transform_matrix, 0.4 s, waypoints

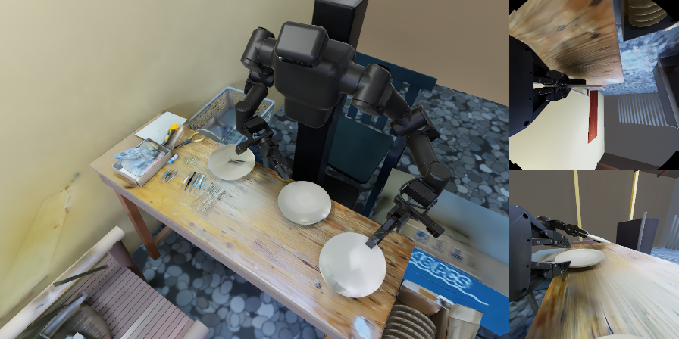R 206 50 381, 35 87 -33, -12 -31 -94, 33. L 328 438 409, 90 -28 -33, 31 -10 94, 7. Camera 950 409 1343, -54 -37 -75, -56 83 0
right matrix: 0.928 -0.116 0.354 0.206 -0.372 -0.311 0.874 0.050 0.009 -0.943 -0.332 0.381; gripper: 0.033
left matrix: 0.300 0.314 0.901 0.328 0.954 -0.102 -0.283 0.438 0.003 0.944 -0.330 0.409; gripper: 0.007

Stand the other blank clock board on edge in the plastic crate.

right matrix: 0.925 -0.128 0.357 0.207 -0.379 -0.314 0.871 0.050 0.001 -0.941 -0.339 0.345; gripper: 0.032
left matrix: 0.300 0.311 0.902 0.329 0.954 -0.101 -0.283 0.438 0.003 0.945 -0.326 0.411; gripper: 0.000
